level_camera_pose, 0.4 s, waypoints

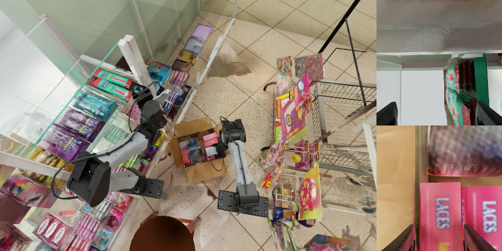R 77 1316 371, -40 91 -12, -27 0 96, 41. L -257 658 466, -55 0 83, -1 100 -1, 68. Camera 1496, -7 91 41, 100 7 0
R519829343460591488473500596041 L436664367445500583499600499068

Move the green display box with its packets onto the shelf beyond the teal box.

L434670364433501574499600499059
